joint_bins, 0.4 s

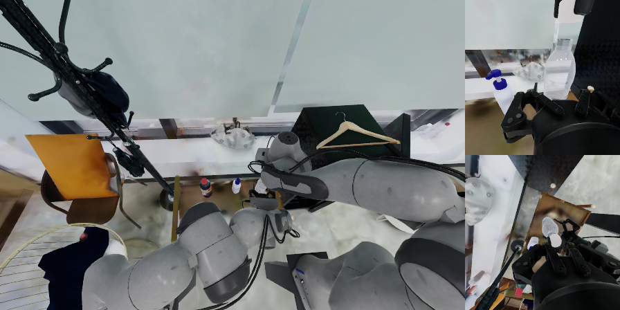R joints 40 -1 -19 -144 0 144 -94, 433 -189 936, 0 0 -100, -92 -39 0, 30. L joints -67 52 1 -106 112 116 20, 438 -185 798, 96 -12 -27, -12 -99 0, 85. Camera 98 48 1737, 51 -7 -86, -7 -100 4

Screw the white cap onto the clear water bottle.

128 128 128 128 128 128 128 1 128 129 128 129 127 128 128 246
